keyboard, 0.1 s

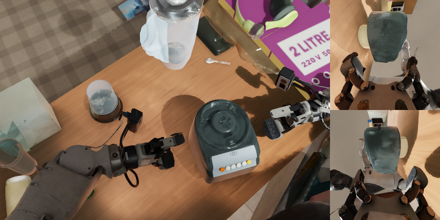R 261 745 310, -96 16 -24, 15 99 3, 119. L 37 742 246, 96 16 25, 15 -99 4, 119. Camera 847, 0 90 43, 100 0 0

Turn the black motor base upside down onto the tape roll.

L> x1
